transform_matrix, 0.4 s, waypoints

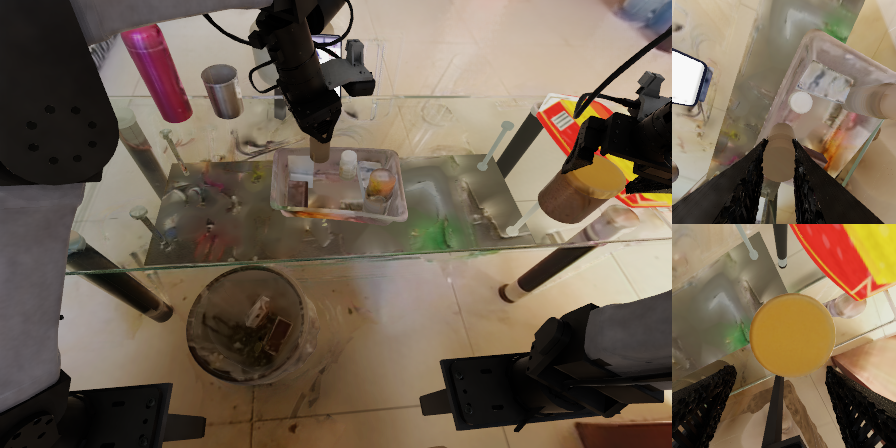R 265 -455 114, 23 -9 -97, -47 -88 -3, 93. L 392 -35 103, 9 -26 -96, -94 -34 0, 27. Camera -23 -9 458, 54 -8 -84, -8 -100 4
right matrix: 0.855 -0.466 0.226 0.265 -0.458 -0.884 -0.090 -0.455 0.242 -0.027 -0.970 0.114; gripper: 0.093
left matrix: 0.326 -0.941 0.094 0.392 -0.905 -0.339 -0.258 -0.035 0.275 -0.001 -0.961 0.103; gripper: 0.027

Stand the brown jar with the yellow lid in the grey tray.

right matrix: 0.834 -0.493 0.247 0.272 -0.475 -0.870 -0.131 -0.467 0.279 -0.008 -0.960 0.122; gripper: 0.094
left matrix: 0.305 -0.949 0.085 0.387 -0.911 -0.316 -0.266 -0.041 0.279 0.003 -0.960 0.113; gripper: 0.016
